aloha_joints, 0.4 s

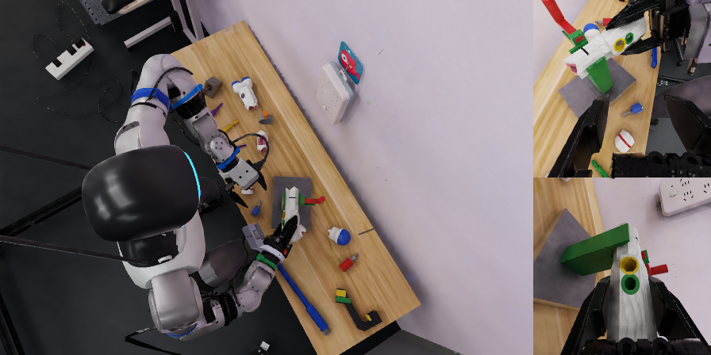R joints 5 -10 6 11 -74 -38 -6, 253 -28 109, 72 67 -18, 36 -14 92, 35. L joints -46 69 -90 -26 -49 2 6, 185 56 127, 34 -69 -64, -90 -43 -1, 60. Camera 148 -161 1067, 8 26 -96, 95 -30 0
[-0.804, 1.211, -1.579, -0.461, -0.864, 0.033, 0.096, 0.75, 0.082, -0.174, 0.099, 0.195, -1.289, -0.661, -0.105, 0.44]

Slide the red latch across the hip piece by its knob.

[-0.804, 1.211, -1.579, -0.461, -0.864, 0.033, 0.096, 0.75, 0.109, -0.166, 0.094, 0.117, -1.260, -0.643, -0.024, 0.00]
